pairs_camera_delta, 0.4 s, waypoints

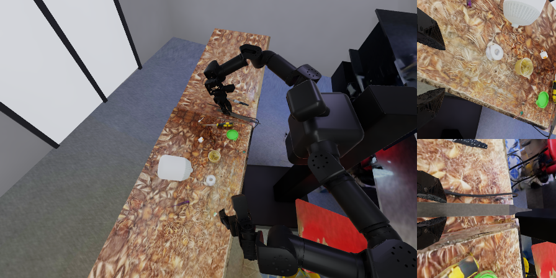R 147 -183 1269, 50 63 59, -41 77 -48, 25. L 102 309 811, -11 -4 99, 98 -16 10, 63. Camera 984, 0 -53 -85

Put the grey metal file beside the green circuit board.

R: position x=+6 y=+0 z=-67 rotation rx=-0.4 ry=+6.2 rz=+11.5 grip=-25 | L: position x=+0 y=+0 z=+0 grip=+1
